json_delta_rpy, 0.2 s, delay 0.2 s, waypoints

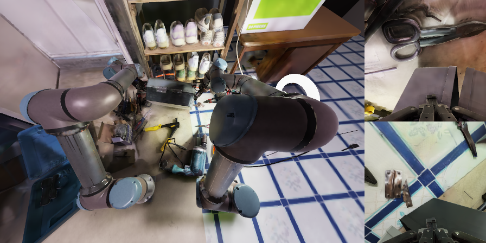R 628 -67 130, -2 38 -93, -84 50 22, 0. L 684 323 125, -17 -62 -77, 90 -41 13, 0. Camera 77 -3 770, 47 5 -88, 5 -100 -3

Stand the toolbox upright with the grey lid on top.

{"right": {"position": {"x": 12.2, "y": -3.4, "z": 8.0}, "rotation": {"roll": -1.4, "pitch": -11.0, "yaw": 2.2}}, "left": {"position": {"x": 1.4, "y": -8.3, "z": 5.9}, "rotation": {"roll": -2.2, "pitch": -10.6, "yaw": 2.1}}}
